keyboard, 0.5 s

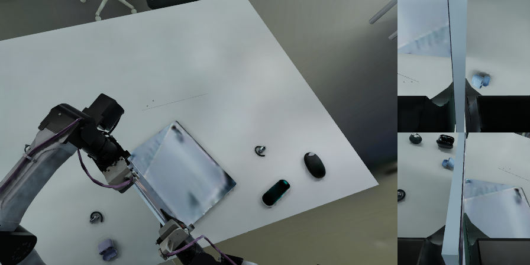R -92 708 126, -67 0 74, 73 -18 66, 6. L -226 688 275, 24 97 -6, -74 14 -66, 7. Camera 895, 1 88 47, 100 -1 0

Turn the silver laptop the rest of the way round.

R> d15 s10 q7 x6 L> d2 s22 k1 q7 x7
